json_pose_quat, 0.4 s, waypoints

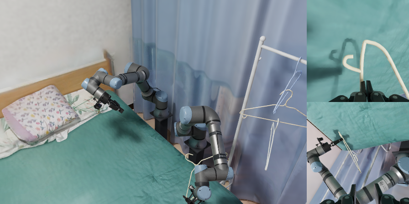R 569 22 478, -46 70 -55, -58 -70 -41, 30. L 397 629 87, -33 -48 -82, 27 -88 40, 5. Camera 1254 1326 1598, -48 -65 -58, -81 59 0
{"right": {"position": [0.569, 0.022, 0.478], "rotation": [0.324, -0.855, 0.208, 0.348], "gripper": 0.030}, "left": {"position": [0.397, 0.629, 0.087], "rotation": [0.232, 0.948, 0.094, -0.196], "gripper": 0.005}}

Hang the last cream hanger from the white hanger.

{"right": {"rotation": [0.324, -0.855, 0.208, 0.349]}, "left": {"position": [0.253, 0.611, 0.135], "rotation": [0.327, 0.882, -0.070, -0.333], "gripper": 0.000}}
